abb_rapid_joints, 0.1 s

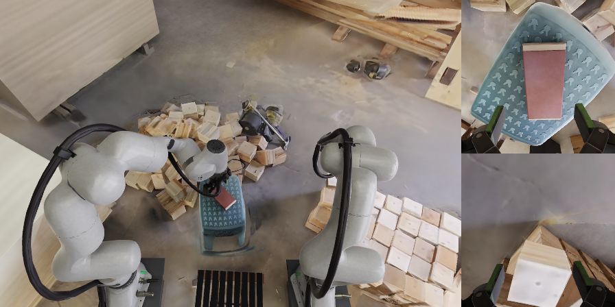R joints -5 42 -16 -111 21 150 -42, 564 -609 -47, -1 -1 -100, 16 -99 1, 91. L joints 7 20 -50 -132 23 142 -102, 373 24 87, -2 0 -100, 69 -72 -1, 91. Camera -180 -15 1244, 54 -1 -84, 0 -100 2
T_ROB_R: MoveAbsJ [-4.7,42.0,-16.1,-111.2,20.6,150.5,-42.3], vmax, fine, tool0;
T_ROB_R: g_MoveTo 90.8;
T_ROB_L: MoveAbsJ [6.7,19.6,-49.7,-132.2,23.5,142.0,-102.1], vmax, fine, tool0;
T_ROB_L: g_MoveTo 90.8;

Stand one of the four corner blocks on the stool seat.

T_ROB_R: MoveAbsJ [-5.3,42.1,-15.6,-110.7,21.4,150.0,-43.3], vmax, fine, tool0;
T_ROB_L: MoveAbsJ [4.1,21.7,-47.1,-131.1,26.6,143.2,-104.8], vmax, fine, tool0;
